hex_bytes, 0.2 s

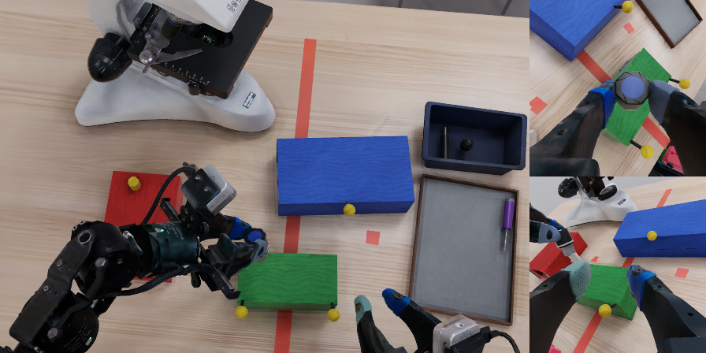R 127 742 127, -46 19 87, 85 38 36, 34. L -14 752 202, 76 60 25, 54 -38 -75, 26. Camera 890, 0 94 35, 100 0 0

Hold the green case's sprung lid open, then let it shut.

79E7D880E7666877D5A2F6EF7A278C88085E989D77
